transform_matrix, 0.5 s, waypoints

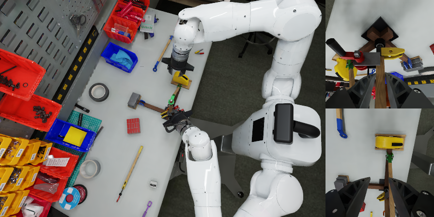R 431 -219 179, 3 15 -99, -99 11 -2, 32. L 417 -52 113, 45 -57 -68, 79 62 0, 16. Camera 406 179 966, 6 -26 -96, -98 -22 0
right matrix: -0.104 -0.994 0.033 0.431 -0.982 0.107 0.153 -0.219 -0.156 -0.016 -0.988 0.179; gripper: 0.032
left matrix: -0.417 0.787 0.455 0.417 0.538 0.617 -0.574 -0.052 -0.732 0.005 -0.681 0.113; gripper: 0.016

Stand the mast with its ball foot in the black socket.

right matrix: -0.142 -0.986 -0.086 0.497 -0.891 0.165 -0.423 -0.339 0.431 0.016 -0.902 0.126
left matrix: -0.592 0.497 0.635 0.415 0.341 0.868 -0.361 -0.054 -0.731 0.003 -0.683 0.112; gripper: 0.000
